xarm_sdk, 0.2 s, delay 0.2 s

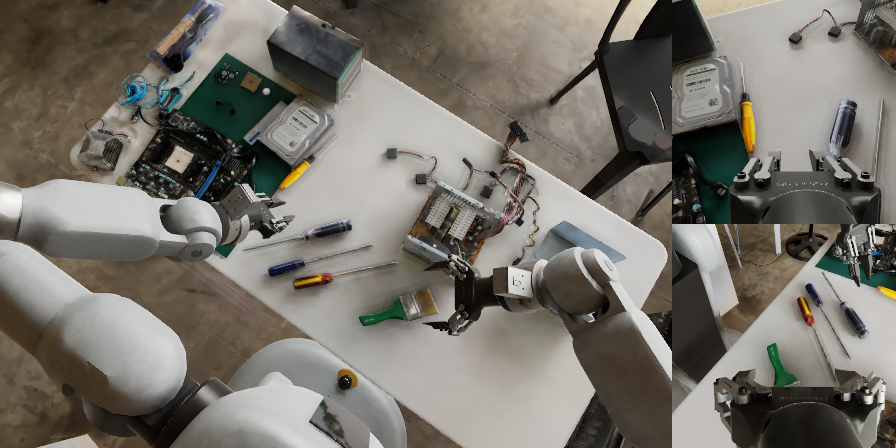R 334 -15 152, -34 54 -77, 85 53 0, 95. L 339 311 61, 55 -17 -82, -33 -94 -3, 35. Camera 139 45 1148, 21 15 -97, 58 -81 0
right.set_servo_cartesian([334.4, -15.4, 152.1, -179.9, -39.7, 122.2])
right.set_gripper_position(791)
left.set_servo_cartesian([338.9, 311.4, 60.9, -178.0, -35.2, -20.5])
left.set_gripper_position(290)

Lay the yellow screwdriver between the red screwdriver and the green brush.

right.set_servo_cartesian([334.5, -15.5, 152.1, -179.9, -39.7, 122.2])
right.set_gripper_position(790)
left.set_servo_cartesian([362.5, 340.3, 60.8, -176.9, -35.8, -16.3])
left.set_gripper_position(285)
